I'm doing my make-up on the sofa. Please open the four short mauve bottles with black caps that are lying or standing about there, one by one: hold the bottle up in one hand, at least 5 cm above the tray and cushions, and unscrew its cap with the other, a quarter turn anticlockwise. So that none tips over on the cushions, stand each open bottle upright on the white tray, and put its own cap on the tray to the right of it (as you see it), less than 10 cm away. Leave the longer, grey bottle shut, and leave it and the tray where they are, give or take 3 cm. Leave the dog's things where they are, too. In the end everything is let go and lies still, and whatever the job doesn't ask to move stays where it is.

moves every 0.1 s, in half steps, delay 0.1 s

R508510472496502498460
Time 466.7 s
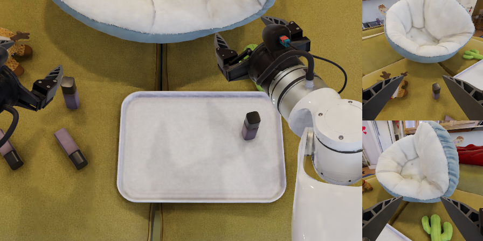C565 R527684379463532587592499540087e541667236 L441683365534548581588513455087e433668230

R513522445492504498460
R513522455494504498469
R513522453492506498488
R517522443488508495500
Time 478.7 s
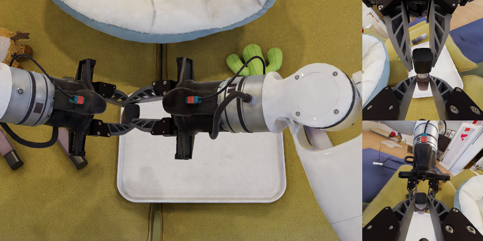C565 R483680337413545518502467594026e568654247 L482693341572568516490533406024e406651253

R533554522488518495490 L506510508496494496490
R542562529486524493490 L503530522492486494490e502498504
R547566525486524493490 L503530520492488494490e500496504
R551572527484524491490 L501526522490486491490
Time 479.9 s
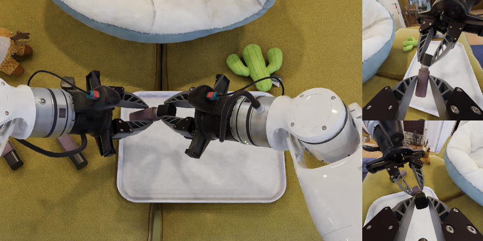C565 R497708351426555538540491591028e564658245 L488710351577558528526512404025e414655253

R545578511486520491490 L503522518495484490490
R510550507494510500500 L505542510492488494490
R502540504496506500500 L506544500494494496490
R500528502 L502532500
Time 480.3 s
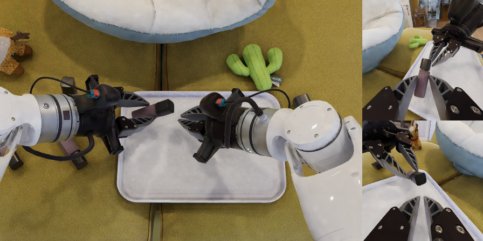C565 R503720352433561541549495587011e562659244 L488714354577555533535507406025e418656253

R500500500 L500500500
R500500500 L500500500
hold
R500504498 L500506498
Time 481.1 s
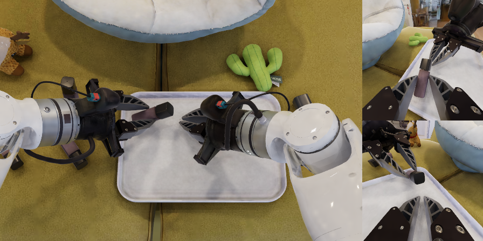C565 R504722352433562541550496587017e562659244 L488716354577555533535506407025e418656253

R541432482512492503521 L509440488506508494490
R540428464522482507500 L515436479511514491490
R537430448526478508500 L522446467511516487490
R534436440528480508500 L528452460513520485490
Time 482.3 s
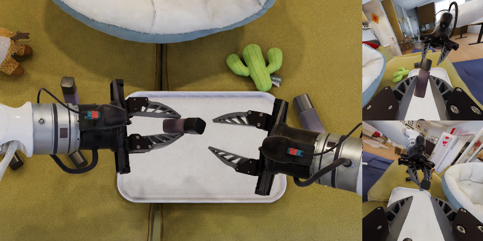C565 R516690330411531533518456588043e578654227 L503689335596527513506524403025e416659248

R509486490516488505500 L517490477507512490490
R507486486520484507500 L517488475509516490490
R507490490518488505500 L515490481509514490490
R504492494514490503500e515484515 L513490487509512490490
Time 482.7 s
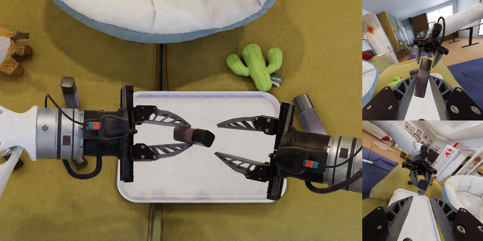C565 R518687328407524528511446583043e578653229 L506687330598520505499530405025e418658249

R502492492512490503500e519480515 L513492487506512492490
R504496492510490503500 L511492489506510492490e497486522
R502498492508492502500 L509492490506508492490e493486520
L505502490504508496490
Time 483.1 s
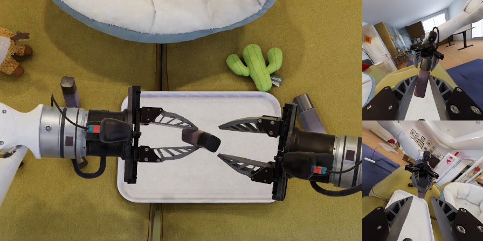C565 R519686327405520524508440579043e580651231 L508685328599513499494535407025e419656253

Re512488501 L507498488504510496490
Re514486501 L509494490504510494490
L506494496504504496490
Le492494506
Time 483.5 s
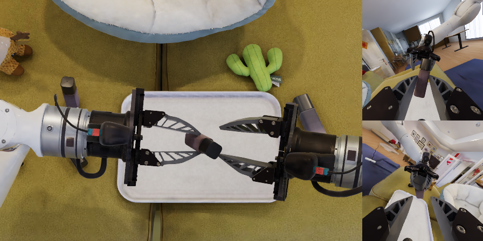C565 R519686327405520524507439579043e582649232 L509684326599511494490538408025e419655255

Le490496503
L498506496
hold
hold
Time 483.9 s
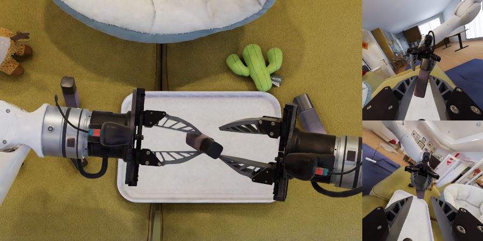C565 R519686326405520524507439579043e581650232 L509684326599511494491538408025e418654255

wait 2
R482506503498504504500
R468510506496506508500
R466514500496504508500
R472510500498500506500
R474510502
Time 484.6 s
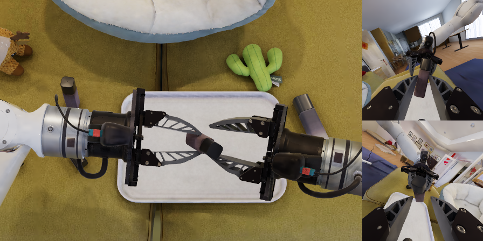C565 R513687328405515526513441580043e579652232 L509684326599511494490538408025e418654255

R478508503
R482504503
R486504501
R484502503
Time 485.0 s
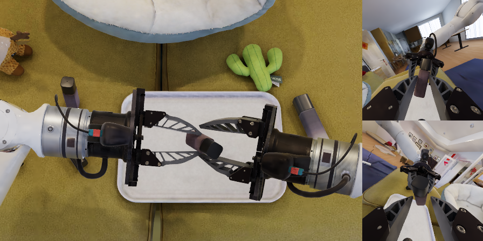C565 R510688328405515526512441580043e577653233 L509684326599511494490538408025e418654255

R484502503
R482502503
R488502501498500500467
R494502500498500500467
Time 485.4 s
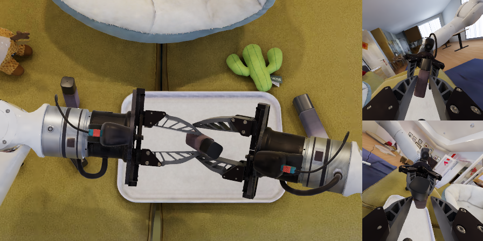C565 R508688329405515526512441580037e576654233 L509684326599511494490538408025e418654255

R498500500500500500479
R498500500500500500487
R498500500500500500487
R498500500500500500487
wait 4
L502500498498500500520
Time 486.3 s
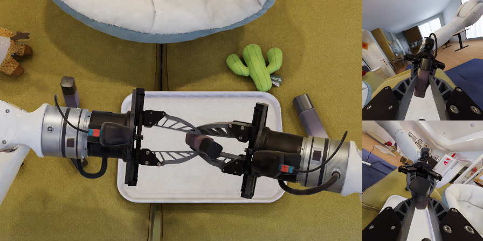C565 R507688329405515526512442580024e576654233 L509684326599511494491538408025e418654255

L502500498498500500520
L500500500500502500515
hold
hold
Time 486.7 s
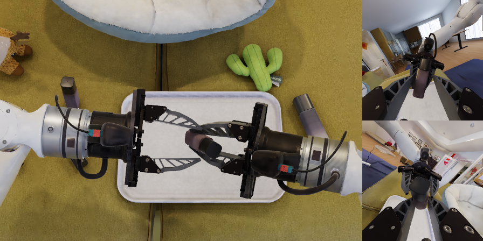C565 R507688329405515526513442580024e576654233 L509684326599511493490538408043e418654256

hold
hold
L476496503
L450492505
R491508514499498490490 L439490520505496514500
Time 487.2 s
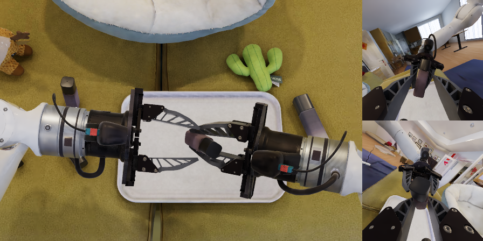C565 R507688329405515526513442580024e576654234 L505683326599510493489538408043e416653256

R484516529497498480490 L444488531512494527500
R477510543498496474490 L458480532518494531500e434470502
R477508543498494472490 L468484526516496533500e440466504
R482500529501494480490 L481492511511500523500
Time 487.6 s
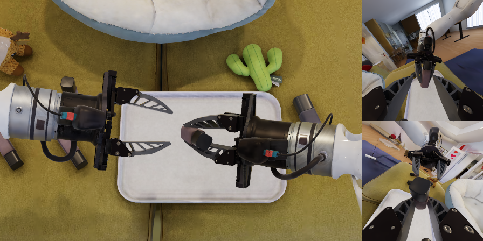C565 R505693334408531523502444583024e575653238 L497681332596528499487542410043e408650255

R485498523501494480490 L487490513511498521500
R487508521497496476490 L485496515512496527500
R487498521499496480490 L487488513513498523500
R489498515499494480490 L489490509509498517500
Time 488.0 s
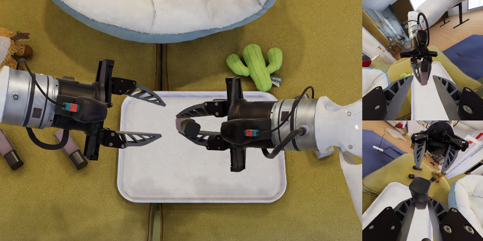C565 R502694339413545520491445583024e574651245 L494680334590544504481546413043e402647256

R491502514499494480490 L490496507507498516500
R489498515499496480490 L491496510507498516500
R491498512499498486490 L494494508505498510500
R491498512501496486490 L496496504e488488503
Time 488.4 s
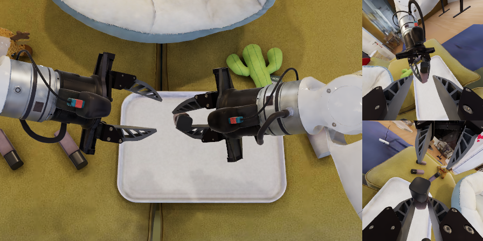C565 R501695342420558517481449584024e573649251 L493679336584553508477548415043e399644257

R493504512499496484490e502480528 Le490490501
R491498512499496486490e504478526
R498496508500498492490
R502498504
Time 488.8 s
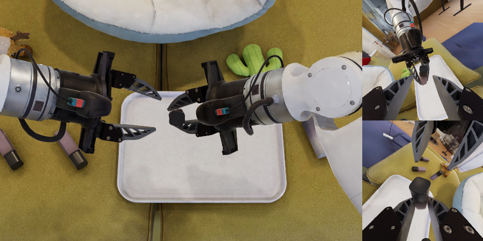C565 R500696343425565515475452584024e573646254 L492679336584554508477548415043e398643257

hold
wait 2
L520512501
L538524502502502498500
L548528499
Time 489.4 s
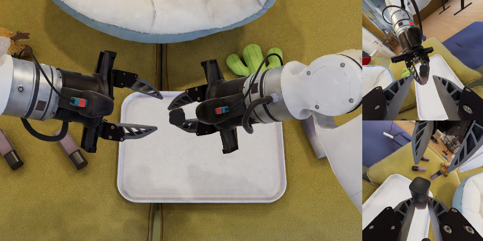C565 R500696344425565515475452584024e573646255 L495680337584553508477549416043e400644258

L544530501
L536524498
Re512490503 L528518498
Re512490503 L514510499498500500467
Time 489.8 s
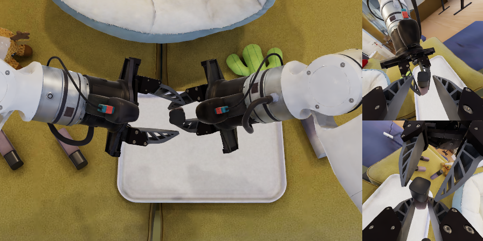C565 R500696344425565515475451584024e573646255 L502685337584553508477550416043e404645259

L506506498498500500467
L500502500500500500479
L500502500500500500485
L500502500500500500485
